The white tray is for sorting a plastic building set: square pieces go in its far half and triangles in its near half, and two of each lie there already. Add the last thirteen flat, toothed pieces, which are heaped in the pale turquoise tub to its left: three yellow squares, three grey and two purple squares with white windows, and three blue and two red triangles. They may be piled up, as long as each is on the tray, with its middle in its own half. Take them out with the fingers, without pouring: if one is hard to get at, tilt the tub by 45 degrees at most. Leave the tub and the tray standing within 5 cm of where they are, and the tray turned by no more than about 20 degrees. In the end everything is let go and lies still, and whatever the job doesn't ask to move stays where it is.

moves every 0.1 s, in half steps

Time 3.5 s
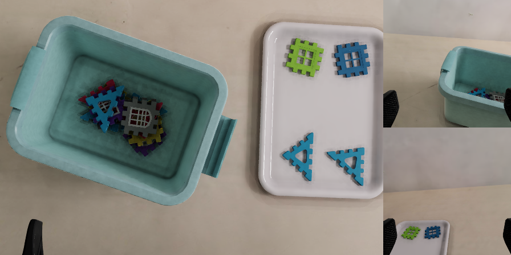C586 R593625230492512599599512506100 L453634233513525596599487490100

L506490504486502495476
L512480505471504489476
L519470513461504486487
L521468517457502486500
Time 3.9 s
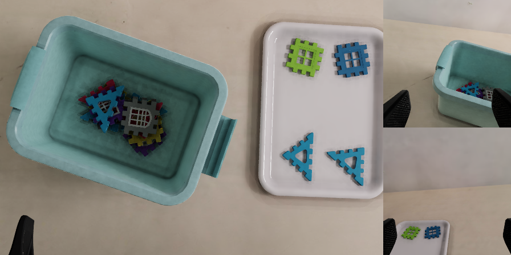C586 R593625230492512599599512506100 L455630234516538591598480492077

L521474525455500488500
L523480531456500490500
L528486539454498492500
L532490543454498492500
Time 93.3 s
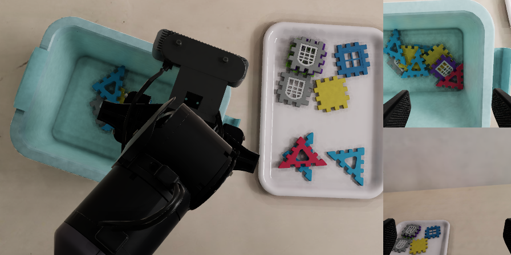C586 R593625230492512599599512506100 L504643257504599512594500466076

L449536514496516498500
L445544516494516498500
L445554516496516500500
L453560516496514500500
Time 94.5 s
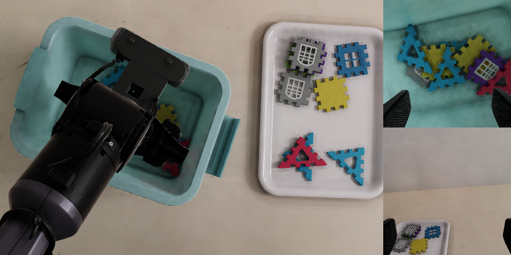C586 R593625230492512599599512506100 L489662260503600508588501452076

L496526502
L496522502
L494524500
L494524500
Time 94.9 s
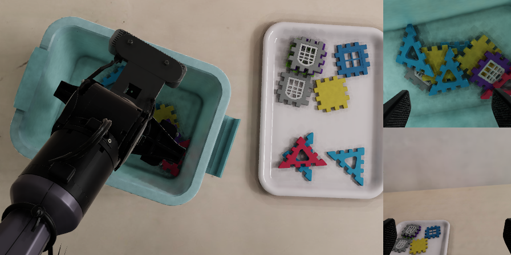C586 R593625230492512599599512506100 L488665260503600508587501451076

L494524500
L494524500
L496518500
L498514500
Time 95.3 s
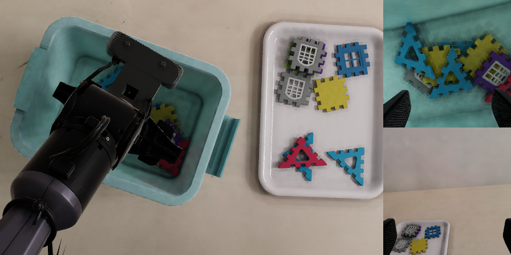C586 R593625230492512599599512506100 L487667260503600508587501451076

L500508500
L500508500
L500508500
L500506500
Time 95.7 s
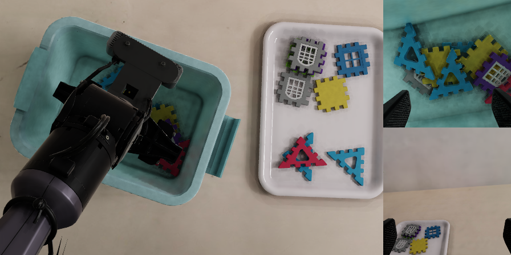C586 R593625230492512599599512506100 L487667260504600507588500452076

L500506500
L500504498
hold
hold
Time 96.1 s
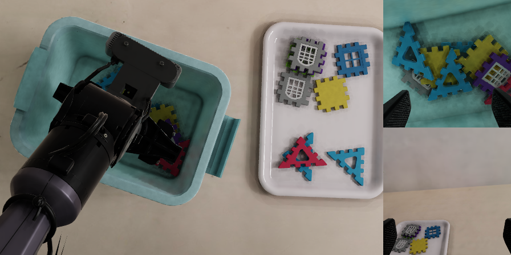C586 R593625230492512599599512506100 L487668260504600507588500452076

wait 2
L496512496500488500494
L492524490500474498494
L489532486500464498493
L489530488502464498500
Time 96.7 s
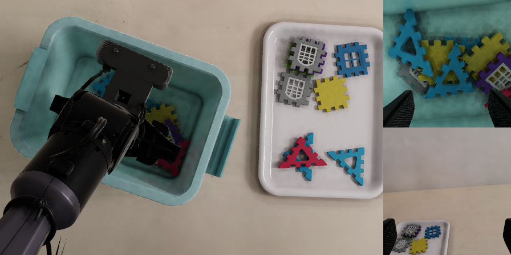C586 R593625230492512599599512506100 L486672258504600507593499464068

L492524492502470500500
L494518496502480500500
L494518500502490500500
L496518500
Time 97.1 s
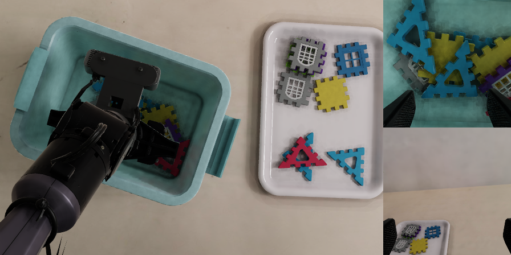C586 R593625230492512599599512506100 L485675257504600508597498474067

L496518502
L498518502500498502500
L498512502
L498506500
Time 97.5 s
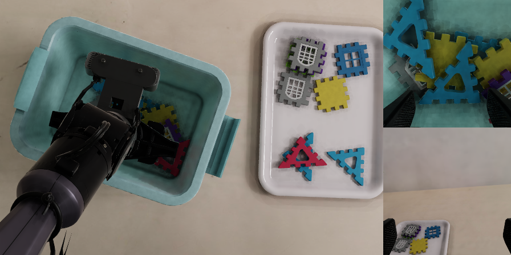C586 R593625230492512599599512506100 L485678257504600508597498475067

hold
hold
hold
hold
hold
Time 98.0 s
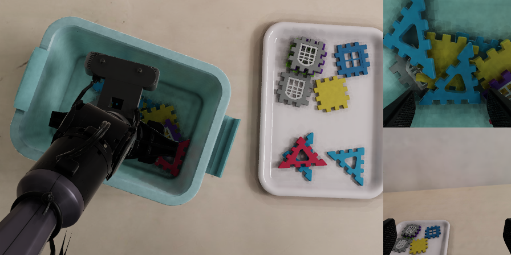C586 R593625230492512599599512506100 L485678257504600508597498476067

hold
hold
hold
L500502500500500500494
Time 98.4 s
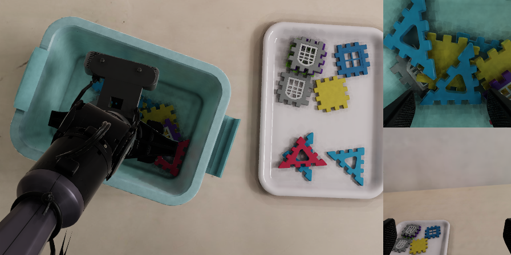C586 R593625230492512599599512506100 L485678258504600508597499476066

L500502500500500500494
L500500498500500500488
L500502498500500500488
L498502498500500500488
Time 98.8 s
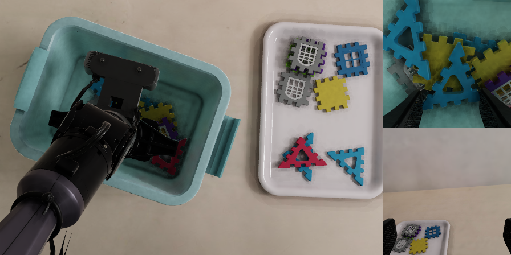C586 R593625230492512599599512506100 L485678258504600509597498476051

L498502498500500500488
L498500498500500502488
L498500496498500502488
L498500496498500500494
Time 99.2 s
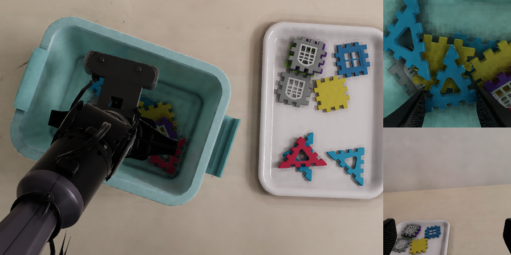C586 R593625230492512599599512506100 L485678258504599509597499476048

L500500496498500500494
L500500496498500500494
L500500496498500500504
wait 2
L504484500
L508466500
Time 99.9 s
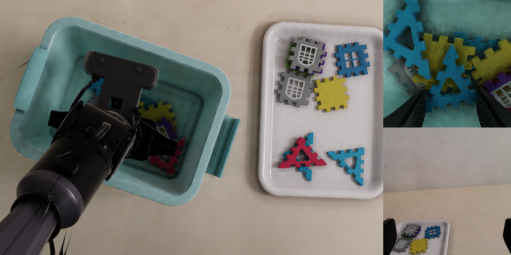C586 R593625230492512599599512506100 L484677257503600508597499476048

L520424501500504498500
L536384506502508494500
L556362506504514492500
L570360499504516490500
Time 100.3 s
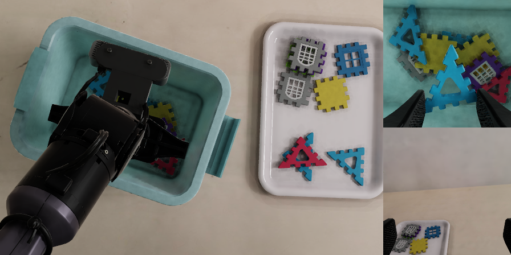C586 R593625230492512599599512506100 L489662258504600507596498472048

L586372488504518490500
L599384482506518490500
L601410477506516490500
L597432478506512492500
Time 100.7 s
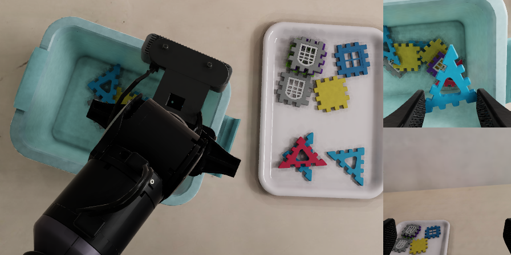C586 R593625230492512599599512506100 L503646255508599509592496461047

L591446478506510494500
L565464487504506496500
L565480487504506498500
L573488487506508498500
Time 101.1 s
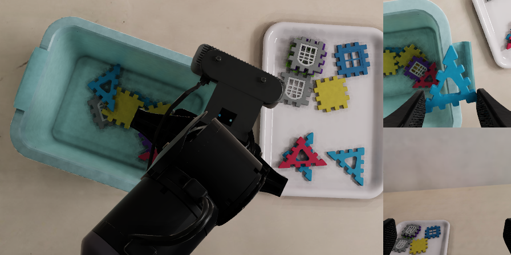C586 R593625230492512599599512506100 L515642252510599509590495457047

L587492484506510498500
L566490489506508498500
L564502491506506500500
L570512491504508502500
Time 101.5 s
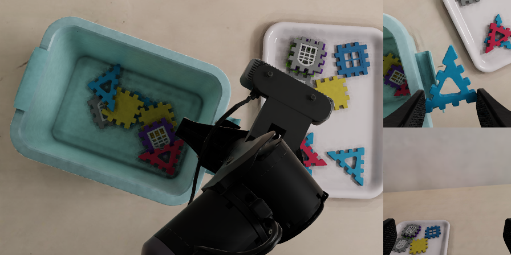C586 R593625230492512599599512506100 L525644249510599510588496452047

L584522488504510502500
L562512491504508500500
L556522494502506500500
L556532498502508500500
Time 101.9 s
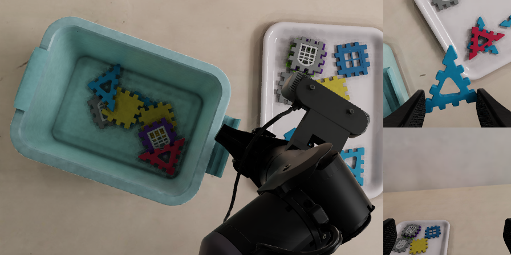C586 R593625230492512599599512506100 L534650247508599509585498448047

L568546497502510502500
L552532496502508500500
L546536500500508500500
L546544504500506500500
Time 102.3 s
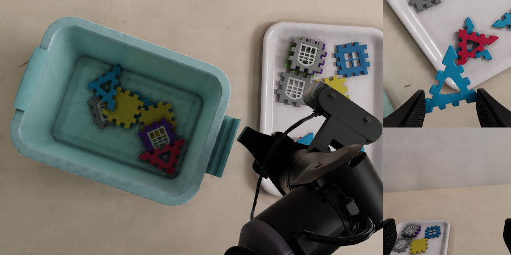C586 R593625230492512599599512506100 L540659246504600506583500444047

L550554506500508500500
L544542502500508498500
L538534504502506494500
L536526506504506492500
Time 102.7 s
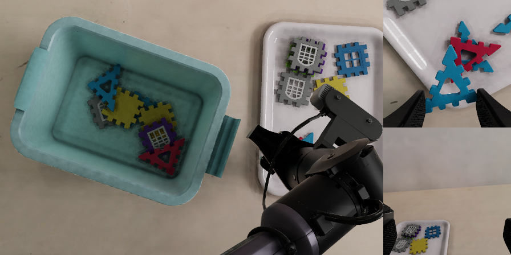C586 R593625230492512599599512506100 L544668246500600504581502442047

L536524506504504492500
L534520506504504492500
L532514505504504492500
L530508505504504492500
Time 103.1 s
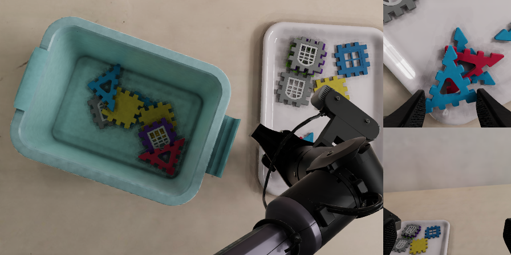C586 R593625230492512599599512506100 L545674246500600503581502441047

L530504505504502492500
L530504505504502492500
L528504505504502492500
L528504505504502492500
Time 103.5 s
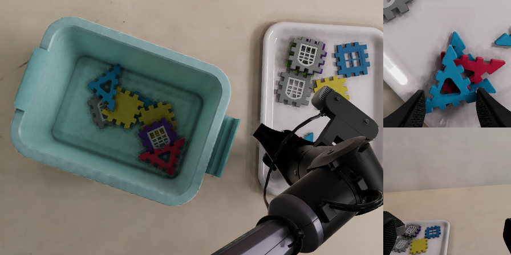C586 R593625230492512599599512506100 L546677246500600503580502440047

L526498505504502492500
L526492505504502492500
L524492503504502492500
L522492503504502492500
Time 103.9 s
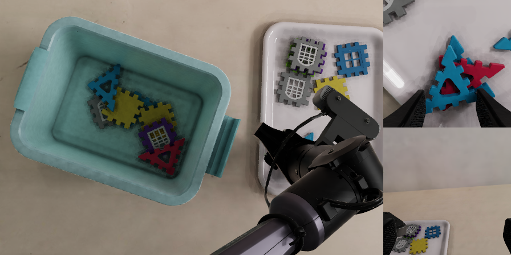C586 R593625230492512599599512506100 L547677246500600504580502440047

L522492501502502492500
L520492501502502494500
L518492501502502494500
L512492499
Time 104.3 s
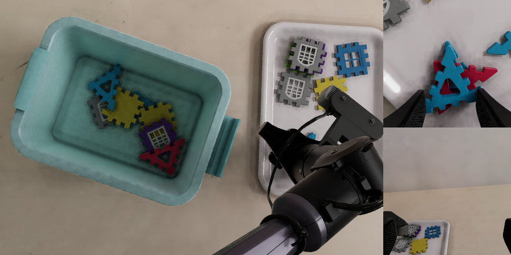C586 R593625230492512599599512506100 L549677247502600504580501439047

L508494500
L504496500
L502496502
hold
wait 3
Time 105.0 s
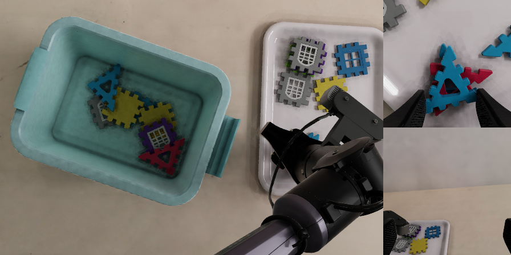C586 R593625230492512599599512506100 L549677247503600504579500439047

L498498500500500500530
L498498500500500500530
L498498500500500500519
hold
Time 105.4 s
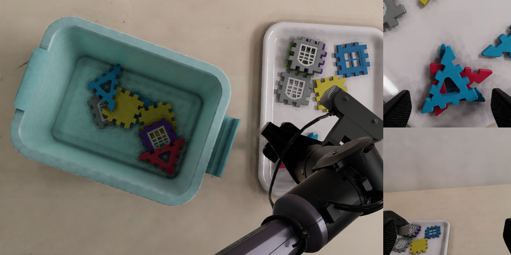C586 R593625230492512599599512506100 L549677247503600504579500439075

hold
hold
hold
L486454499502498500500
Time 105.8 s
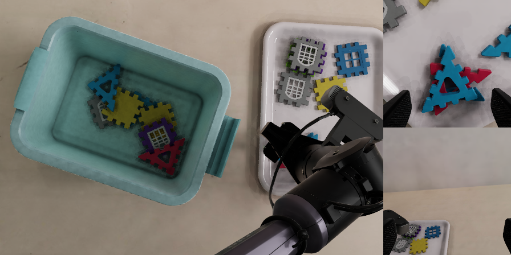C586 R593625230492512599599512506100 L549676247504600505579500439075

L474410495504496500500
L456376496508494498500
L442366499512492497500
L418382508512490497500
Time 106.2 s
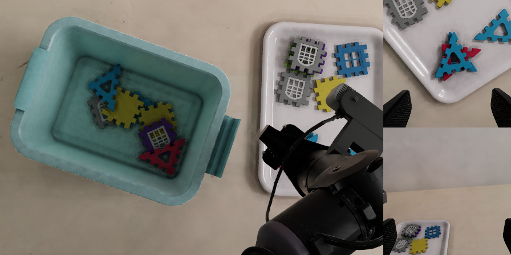C586 R593625230492512599599512506100 L545656245510599510580498440075

L399396519510488498500
L395428525506488500500
L397454529504488502500
L403470526502492502500
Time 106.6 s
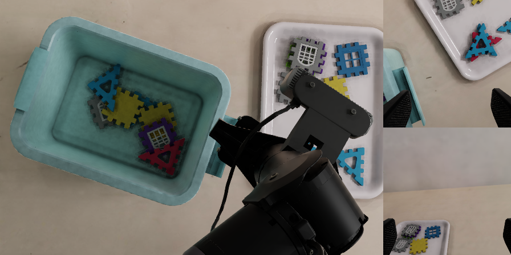C586 R593625230492512599599512506100 L530642249512598514584498446075

L429484517500494504500
L431492517498494502500
L425500519498494500500
L413504522496492500500
